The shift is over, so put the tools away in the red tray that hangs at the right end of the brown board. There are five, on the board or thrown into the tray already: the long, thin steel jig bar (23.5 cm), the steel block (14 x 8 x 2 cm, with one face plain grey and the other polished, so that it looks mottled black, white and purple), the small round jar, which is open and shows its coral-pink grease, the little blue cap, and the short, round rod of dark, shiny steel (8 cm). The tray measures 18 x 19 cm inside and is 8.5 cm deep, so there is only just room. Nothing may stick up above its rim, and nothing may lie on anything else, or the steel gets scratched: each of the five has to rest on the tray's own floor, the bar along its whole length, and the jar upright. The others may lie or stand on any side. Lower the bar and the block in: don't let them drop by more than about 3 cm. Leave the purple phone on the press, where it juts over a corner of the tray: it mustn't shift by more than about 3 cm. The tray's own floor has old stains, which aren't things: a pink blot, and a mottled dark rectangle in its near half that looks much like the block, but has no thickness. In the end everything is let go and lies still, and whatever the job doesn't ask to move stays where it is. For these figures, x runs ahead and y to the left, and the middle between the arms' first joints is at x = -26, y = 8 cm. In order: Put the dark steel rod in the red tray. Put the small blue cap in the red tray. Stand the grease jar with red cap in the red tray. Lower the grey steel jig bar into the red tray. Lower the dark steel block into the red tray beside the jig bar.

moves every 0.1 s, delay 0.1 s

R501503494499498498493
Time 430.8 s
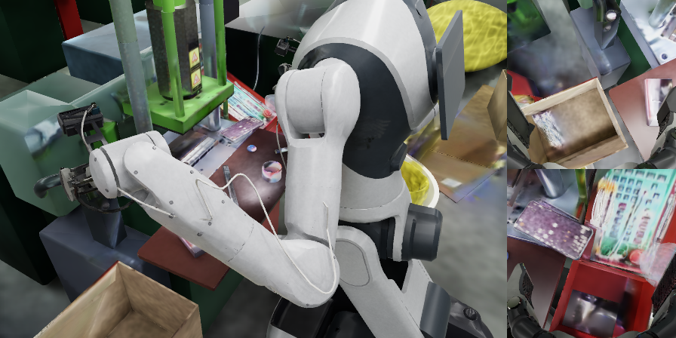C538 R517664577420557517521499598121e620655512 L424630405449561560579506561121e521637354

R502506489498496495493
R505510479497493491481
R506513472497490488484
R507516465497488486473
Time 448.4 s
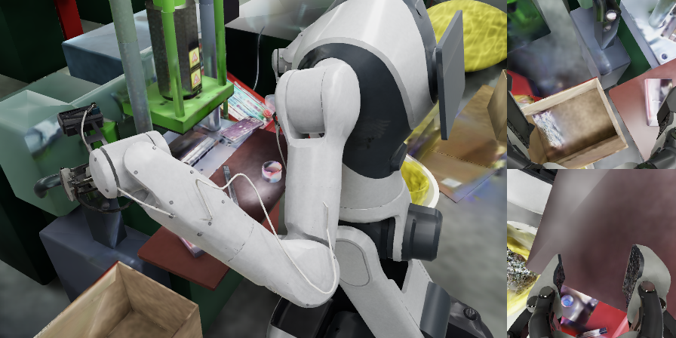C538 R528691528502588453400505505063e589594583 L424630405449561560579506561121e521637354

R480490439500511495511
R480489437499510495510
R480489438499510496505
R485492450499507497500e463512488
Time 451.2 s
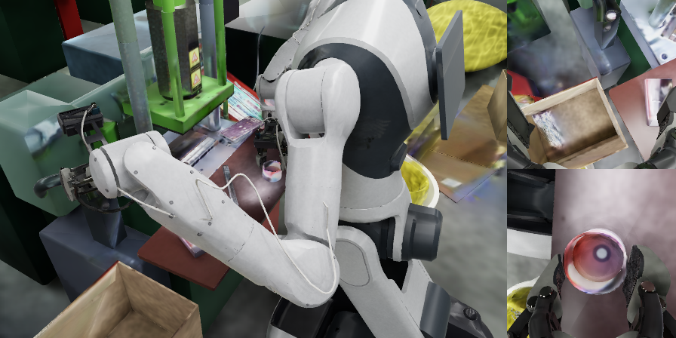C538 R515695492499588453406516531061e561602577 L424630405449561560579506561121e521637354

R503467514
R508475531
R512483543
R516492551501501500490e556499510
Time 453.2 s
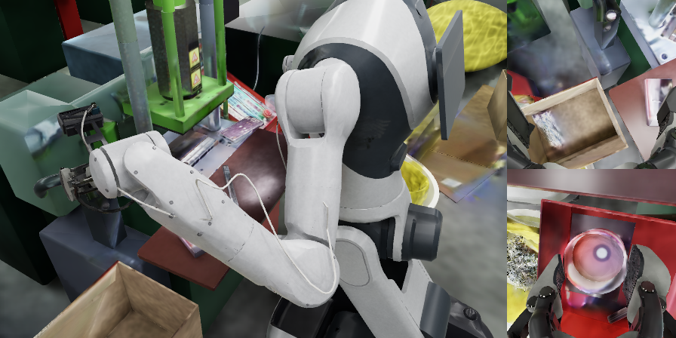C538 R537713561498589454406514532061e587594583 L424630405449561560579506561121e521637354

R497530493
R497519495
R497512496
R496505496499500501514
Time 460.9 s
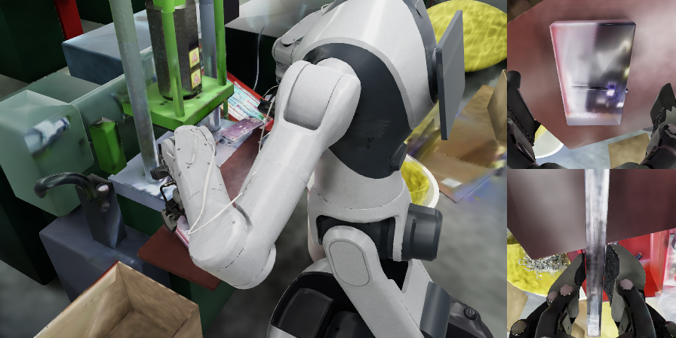C538 R526687546497600496428500569018e592591583 L459694436491599511581501558110e494623354

R527499550502520498490 Le490488498
R526499551502520498490 Le488485498
R525502550502520498490 L499500498
R523504548502520498490
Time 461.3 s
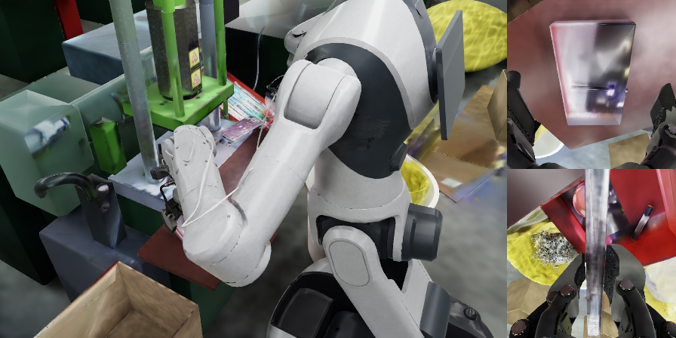C538 R537687565500600499449501586018e609594579 L459694436491599511581501558110e492621353

R514512536501516498490
R505520525501512498490 Le492489499
R496525511501506499490 Le491488499
R491526501 L498499499
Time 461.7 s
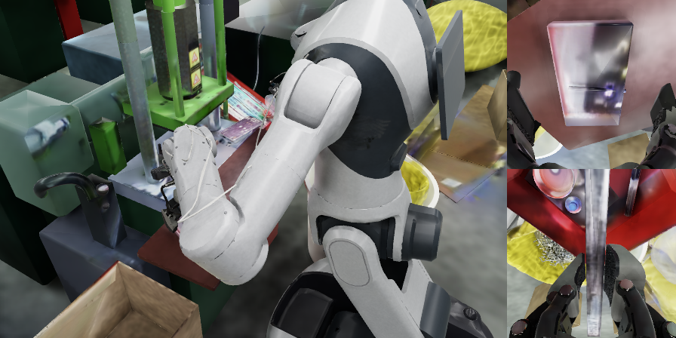C538 R542693579502600501468500595018e613595578 L460694436491599511581501558110e491620353

R493515498
R498505500
hold
hold
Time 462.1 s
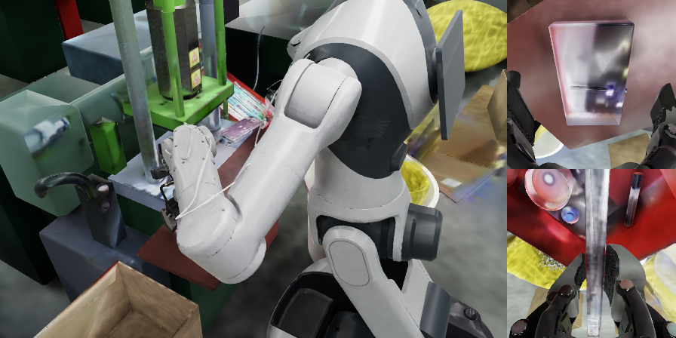C538 R541699579503600501468500595018e607595580 L460694436491599511581501558110e490618353

R498499500
R498499500
hold
hold
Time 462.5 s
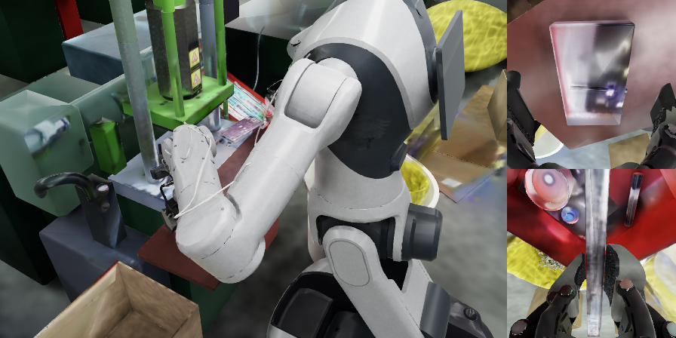C538 R541699579503600501468500595018e606595580 L459694436491599511581501558110e490618353

R495510499499499500490 L501510499
R491522498 L502520499
R494534497 L504525499
R496541496499498499490 L504524500
R500543497499498501490 L503518500
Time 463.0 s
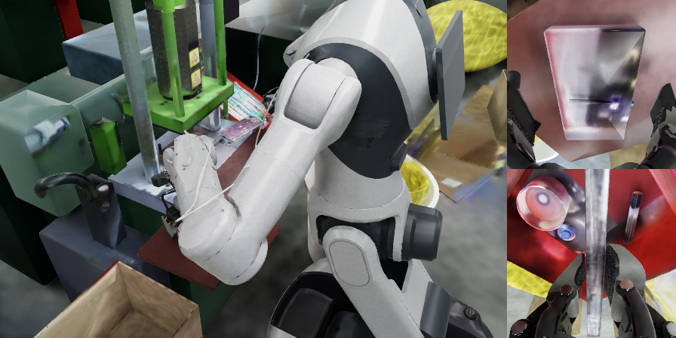C538 R536708578501600500468500595018e599596582 L459701436490599511581502558110e491620354

R502542498498499503490 L503513500
R503535499496500509490 L502507500500500499460
R504528500495500514490e515513497 L502504500500500499460
R505520502496501513490e518511497 L502502500500500500460
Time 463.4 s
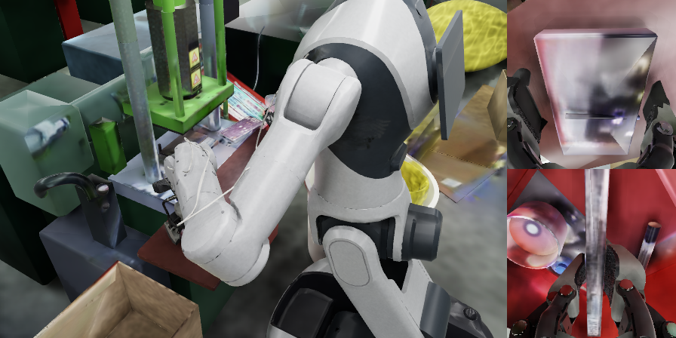C538 R536724577490599496465501594018e593601582 L459705436491599511581501558091e491622355

R504515501496501510490 L501501500500500500460e496497500
R504510502497501507490 L501502500500500500460e496496500
R504506502498501505490 L501502500499500500460
R504503502499501502514 L502502500
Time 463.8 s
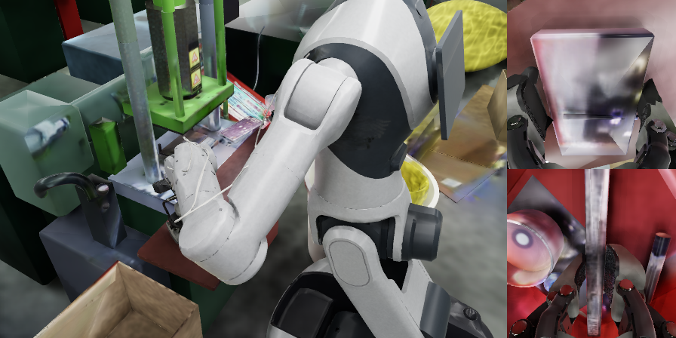C538 R536729577476597491466500594018e597604581 L460705436491599511581501559085e491621355

R504502502500500500510 L502502500
R502501501500500500507 L502502500
R502500501 L501502500
R503500500 L501502500
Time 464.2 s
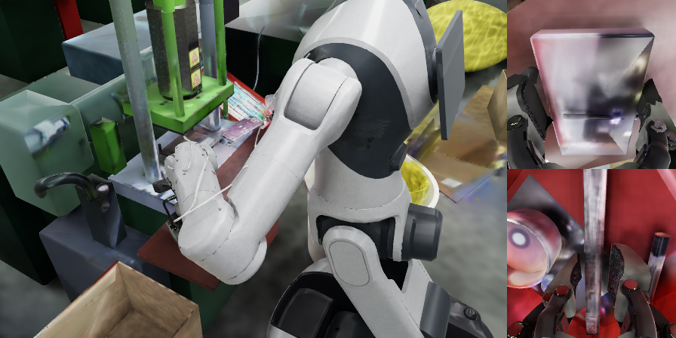C538 R536729578475596491466500594027e598604581 L460705436490599510581502559085e490621355

R503501500 L502502500
R502501500 L502502500
R502500500 L502502500
L502502500
L502502500
L501502500
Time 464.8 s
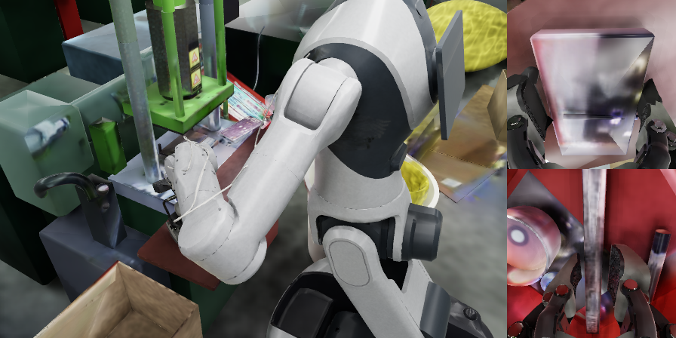C538 R537730578475596491466500594027e598604581 L460705436490599510581502559085e490621355

L501502500
L502502500
L502502500
L502502500
L502502500
L501502500
L501502500
L502502500
L502502500
L502502500500500499514
L502502500500500499509
L501502500500500500507
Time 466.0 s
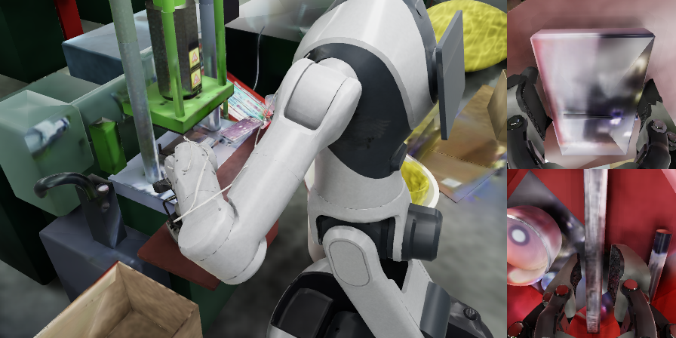C538 R537730578475596491466500594027e598604581 L459706436491599510581502559090e490621355

L501501501
L501502500500500500460
L501502500500500500460
L502502500500500499460
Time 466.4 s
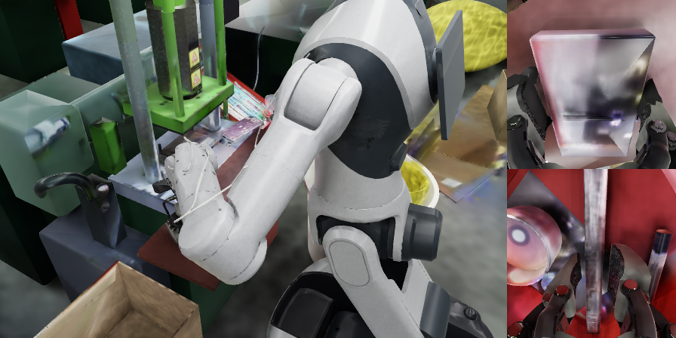C538 R537730578475596491466500594027e598604581 L459706436490599510581502559086e490622355

L502502500500500499460
L502502500500500499460
L502502500
L502502500
L502502500
L502502500
L502502500
L502502500
L502502500
L502502500
L502502500
L502502500
L502497500
L502492500
L502487500
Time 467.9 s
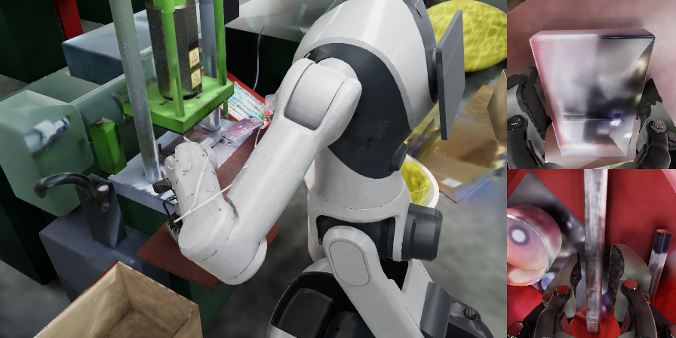C538 R537730578475596491466500594027e598604581 L460705436491599510581501559086e490621355

L497482500
L494486501
L494492502
L496496502
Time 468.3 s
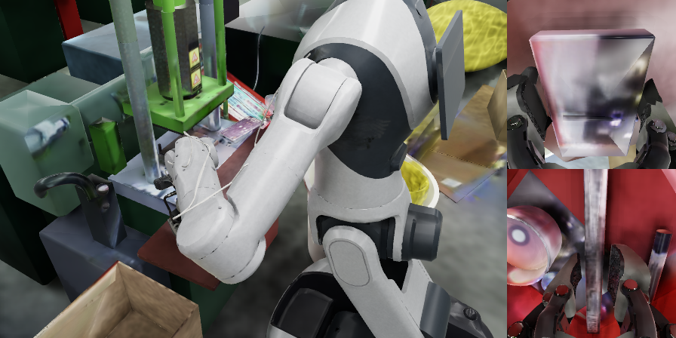C538 R537730578475596491466500594027e598604581 L461702435492599510581501559086e490620354

L496496501
L496496502
L496496501
L496497501
L498499501
L499499501
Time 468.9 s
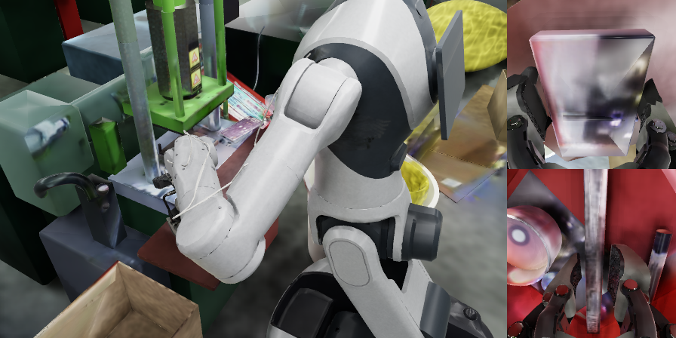C538 R537730578475596491466500594027e598604581 L460701435491599510581501559086e490620354

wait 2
R500491500 L503499506501498498490
R500481500 L506498513502495496490
R496465496499502499500 L512496525505491492490
R493454491498504499500 L515494533507488490490
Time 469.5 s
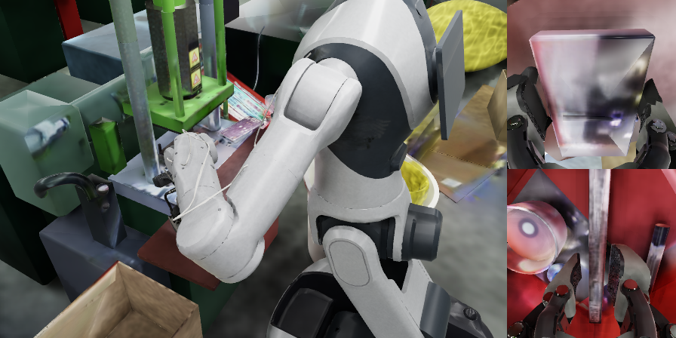C538 R538725577477597490466501594027e602602581 L462700439495599511577497563086e490622356

R486448479494507499500 L518493538508487489490
R484448470492510497500 L519493540509486488490
R481450464491511497500 L520494541510486488490e501517515
R481452461490511497500 L520494540511486489490e504516514
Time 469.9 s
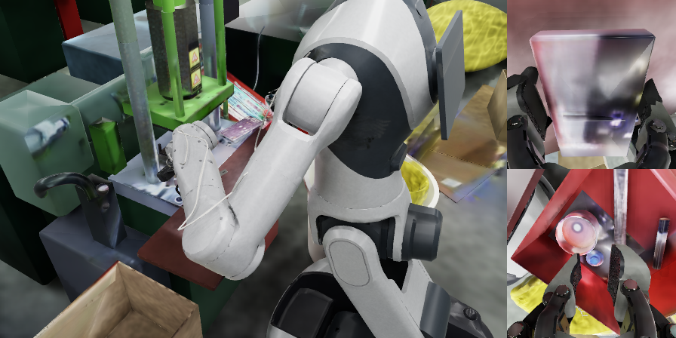C538 R534705567481597484478512597027e610597579 L470698454508597523560477576086e490630363

R481454461490510497507 L520494539511487490490
R481455461490510498507 L522494540511487489490
R481456460489511498509 L522495541512487490490
R482456459489510498505 L522494541513487490490
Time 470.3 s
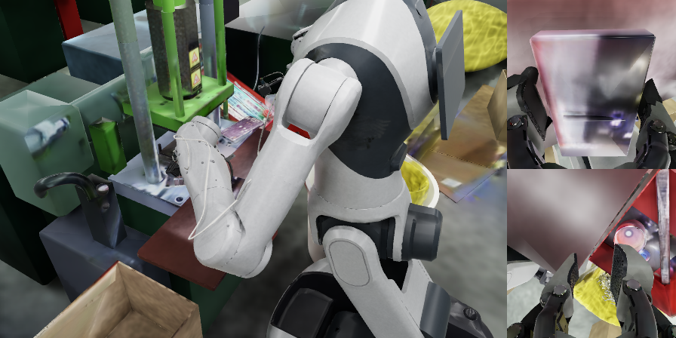C538 R527687551482594472497528596034e611596579 L478695471515590540539457581086e495639369

R481456458489509499507 L523494541513488490490
R481457457489509499505 L524494542514488491490e541529523
R481461457489509500507e489504503 L523493542515488492490e548528524
R480464456489509501505e487505503 L524492542515488492490
